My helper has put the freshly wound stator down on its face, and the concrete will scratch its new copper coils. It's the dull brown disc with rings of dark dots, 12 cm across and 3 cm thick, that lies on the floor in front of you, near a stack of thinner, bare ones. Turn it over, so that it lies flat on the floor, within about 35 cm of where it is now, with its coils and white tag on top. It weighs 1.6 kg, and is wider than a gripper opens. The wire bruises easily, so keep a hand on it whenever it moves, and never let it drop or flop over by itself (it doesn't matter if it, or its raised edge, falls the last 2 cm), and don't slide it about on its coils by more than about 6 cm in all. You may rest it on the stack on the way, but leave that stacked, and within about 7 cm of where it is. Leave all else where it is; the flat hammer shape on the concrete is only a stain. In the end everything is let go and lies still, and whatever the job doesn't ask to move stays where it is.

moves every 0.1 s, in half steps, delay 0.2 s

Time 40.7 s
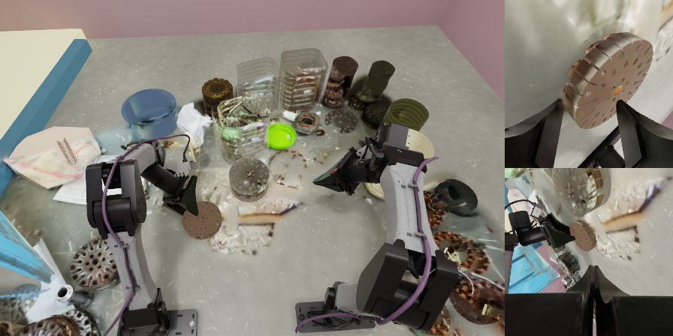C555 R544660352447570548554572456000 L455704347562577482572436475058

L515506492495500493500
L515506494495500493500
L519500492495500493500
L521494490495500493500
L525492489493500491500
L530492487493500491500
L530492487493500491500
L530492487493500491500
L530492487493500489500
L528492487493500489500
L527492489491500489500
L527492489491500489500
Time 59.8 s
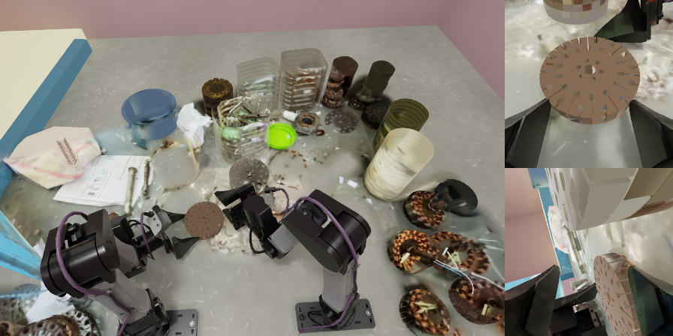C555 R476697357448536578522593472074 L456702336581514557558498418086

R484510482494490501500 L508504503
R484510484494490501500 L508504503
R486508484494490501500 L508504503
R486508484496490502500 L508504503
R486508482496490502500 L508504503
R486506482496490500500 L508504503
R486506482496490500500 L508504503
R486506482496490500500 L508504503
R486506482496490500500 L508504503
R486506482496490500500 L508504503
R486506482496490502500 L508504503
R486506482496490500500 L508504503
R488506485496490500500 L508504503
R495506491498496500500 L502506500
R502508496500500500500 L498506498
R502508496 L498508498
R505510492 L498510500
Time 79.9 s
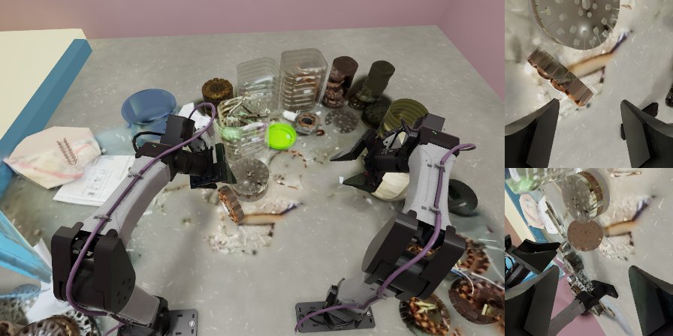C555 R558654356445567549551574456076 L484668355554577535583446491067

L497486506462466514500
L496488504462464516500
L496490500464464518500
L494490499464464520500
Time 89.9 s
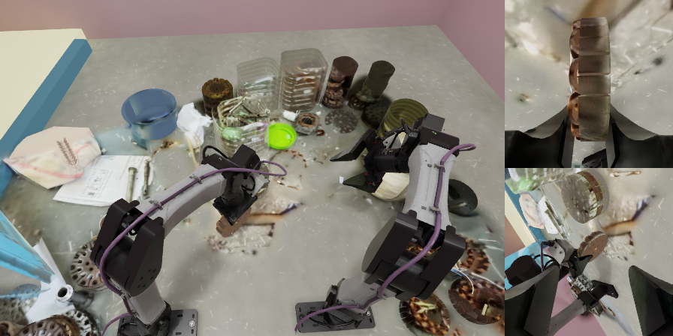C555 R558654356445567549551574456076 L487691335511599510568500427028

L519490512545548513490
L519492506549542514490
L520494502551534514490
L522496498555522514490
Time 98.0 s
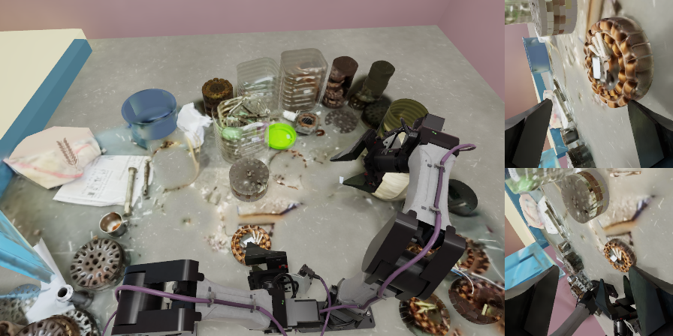C555 R558654356445567549551574456076 L503692310499546589517588455083

L447554468474494537500
L445556474474494537500
L442560479475494539500
L440564483475494541500
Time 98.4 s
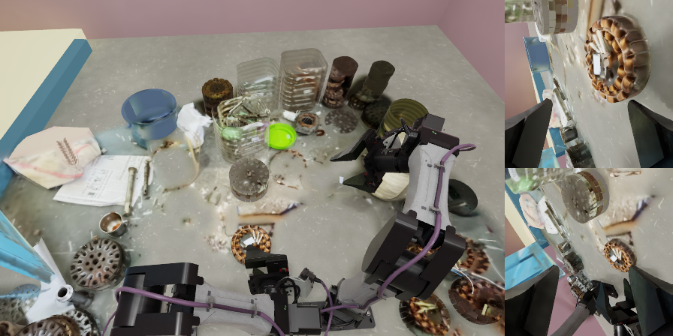C555 R558654356445567549551574456076 L504691308500546589518587455083

L440564483475494541500
L441564483475494541500
L441564483475494541500
L445560484474494537500
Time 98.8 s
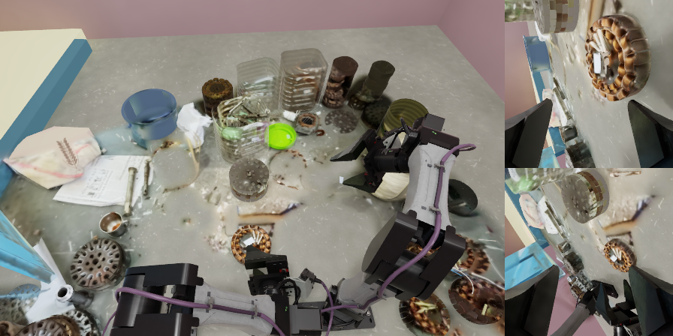C555 R558654356445567549551574456076 L503691308499546589518588455083

L454550483475496529500
L464540484478496520500
L471532487480496514500
L479526490485496510500
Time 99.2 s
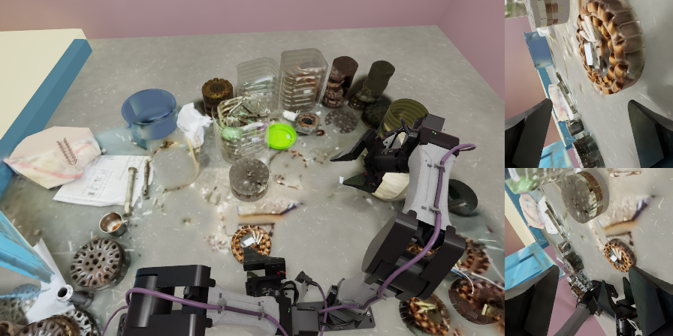C555 R558654356445567549551574456076 L500695307493548587508587452083

L489518493489498505500
L494510495494498501500
L498506498
hold
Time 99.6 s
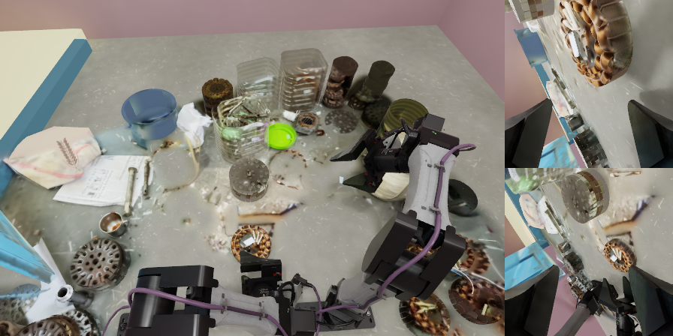C555 R558654356445567549551574456076 L497698306489553584504585447083

hold
hold
hold
L489458495
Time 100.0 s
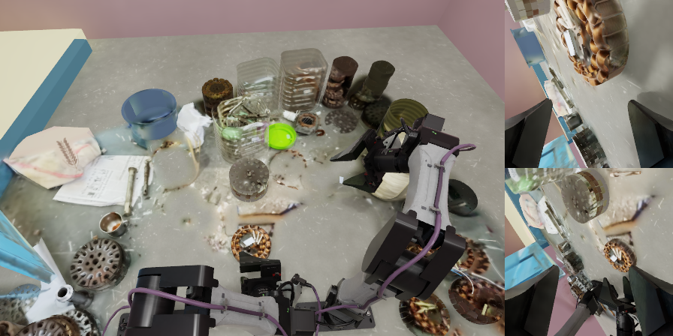C555 R558654356445567549551574456076 L496699305489554583504584446083

L475418487
L466380480
L464356476
L465352472
L459354473
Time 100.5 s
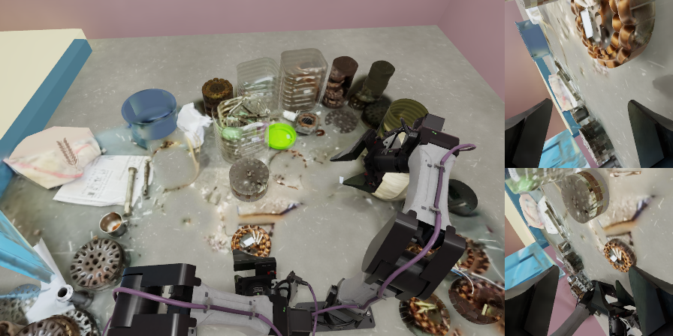C555 R558654356445567549551574456076 L492689304487554583504584446083

L464398480
L473436489
L483468494
L493478493
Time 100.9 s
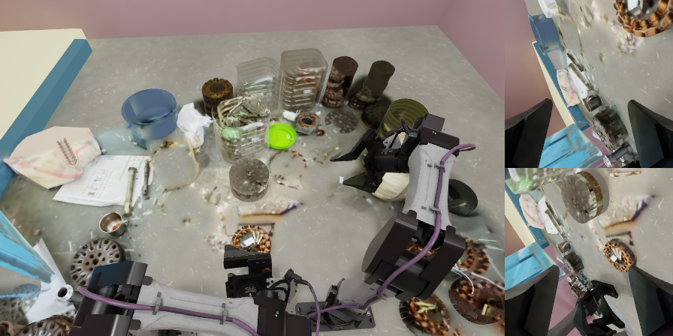C555 R558654356445567549551574456076 L489672301489554584505584447083

L501480494
L503482494499502494500
L505484494499502494500
L504488496499502494500
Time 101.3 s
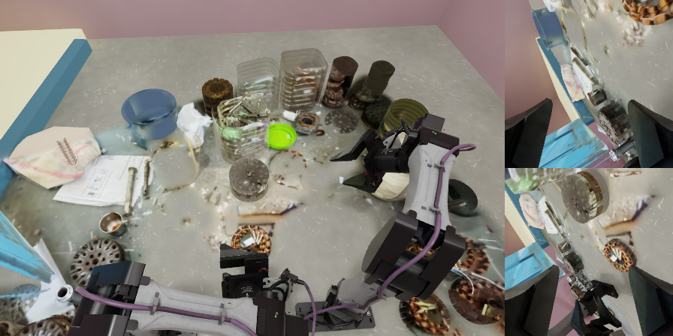C555 R558654356445567549551574456076 L486670301486553584503585447083

L502492498
hold
hold
hold
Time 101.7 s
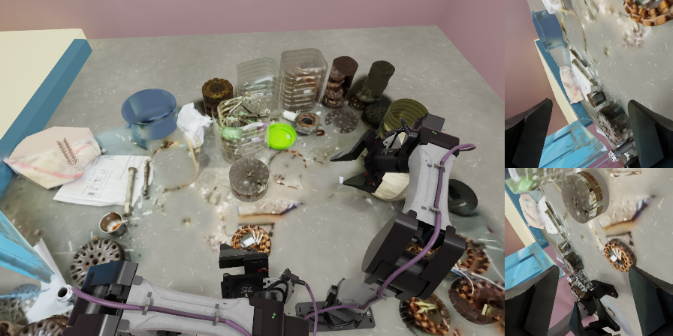C555 R558654356445567549551574456076 L487668300488554583505584446083

hold
hold
hold
hold
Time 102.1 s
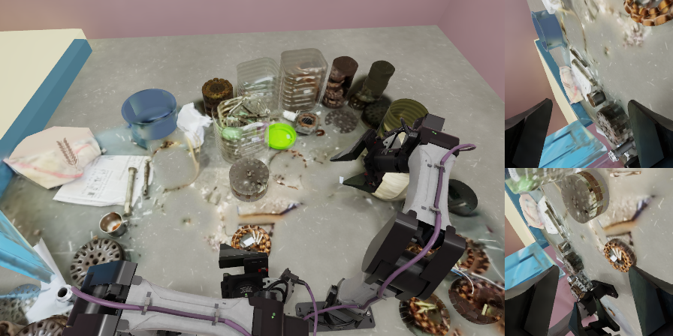C555 R558654356445567549551574456076 L487668300488554583505584446083

hold
hold
hold
hold
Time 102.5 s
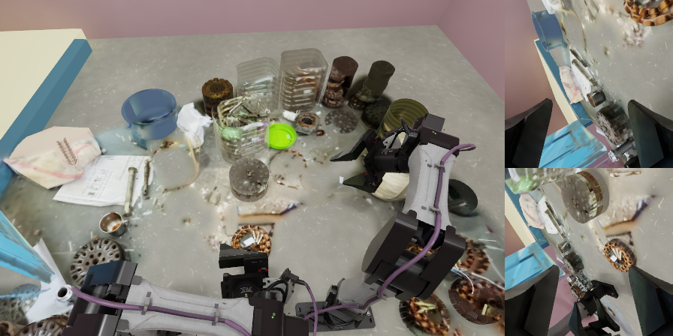C555 R558654356445567549551574456076 L487668300488554583505584446083

hold
hold
hold
hold
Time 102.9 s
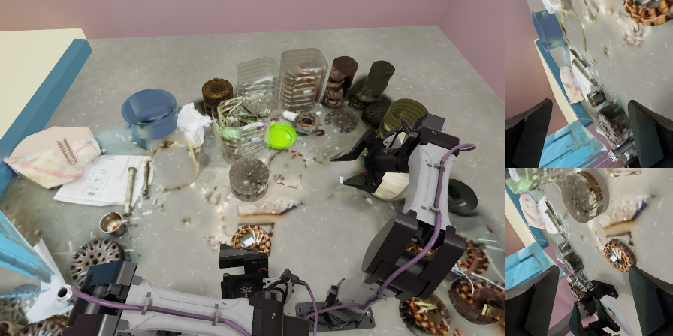C555 R558654356445567549551574456076 L487668300488554583505584446083

done
